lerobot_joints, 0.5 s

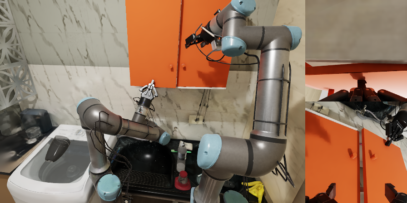R joints 83 -105 42 -82 -59 -20, 343 -75 913, 75 43 -50, -50 86 -1, 88. L joints 44 -89 121 -267 -78 38, 425 147 688, 55 -27 79, 14 96 23, 0. Camera -545 1 996, 90 14 -41, 15 -99 0
{"right_j1.pos": 83.4, "right_j2.pos": -105.0, "right_j3.pos": 42.3, "right_j4.pos": -81.9, "right_j5.pos": -59.2, "right_j6.pos": -20.3, "right_grip.pos": 100, "left_j1.pos": 44.3, "left_j2.pos": -88.7, "left_j3.pos": 121.5, "left_j4.pos": -266.7, "left_j5.pos": -78.3, "left_j6.pos": 38.0, "left_grip.pos": 0}

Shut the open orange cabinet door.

{"right_j1.pos": 83.4, "right_j2.pos": -105.0, "right_j3.pos": 42.3, "right_j4.pos": -81.9, "right_j5.pos": -59.2, "right_j6.pos": -20.3, "right_grip.pos": 100, "left_j1.pos": 44.9, "left_j2.pos": -87.8, "left_j3.pos": 120.5, "left_j4.pos": -266.5, "left_j5.pos": -78.5, "left_j6.pos": 37.2, "left_grip.pos": 0}
